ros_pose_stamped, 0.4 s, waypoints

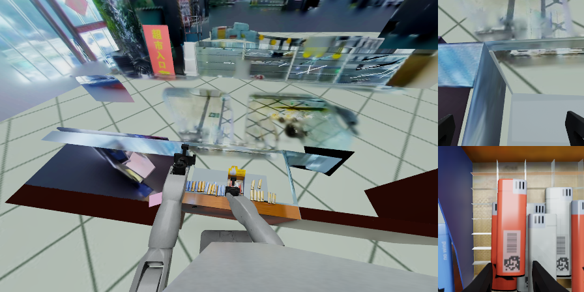R 432 -29 39, 41 -5 -91, -12 -99 0, 32. L 596 293 277, 79 9 -61, -2 -99 -17, 89. Base. Camera 160 60 1003, 58 1 -81, 1 -100 -1
right_pose: {position: {x: 0.4316, y: -0.0290, z: 0.0391}, orientation: {x: 0.976, y: -0.056, z: 0.208, w: 0.014}}
right_gripper: {position: 0.0317}
left_pose: {position: {x: 0.5962, y: 0.2935, z: 0.2771}, orientation: {x: -0.897, y: 0.046, z: -0.435, w: 0.070}}
left_gripper: {position: 0.0894}
base: {forward: 0.0000, left: 0.0000, turn_left: 0.000}

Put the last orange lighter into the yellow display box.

right_pose: {position: {x: 0.4375, y: -0.0222, z: 0.0597}, orientation: {x: 0.974, y: -0.055, z: 0.219, w: 0.004}}
right_gripper: {position: 0.0364}
left_pose: {position: {x: 0.5963, y: 0.2935, z: 0.2772}, orientation: {x: -0.897, y: 0.046, z: -0.435, w: 0.070}}
base: {forward: 0.0000, left: -0.0001, turn_left: 0.000}
